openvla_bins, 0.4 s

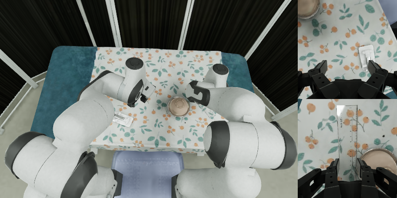R 308 8 1130, -1 42 91, -87 45 -21, 35. L -59 2 1037, -1 43 90, -57 74 -36, 82. Camera 1144, 0 -43 -90

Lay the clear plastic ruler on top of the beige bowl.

92 123 129 128 128 128 61 128 128 128 128 128 128 246
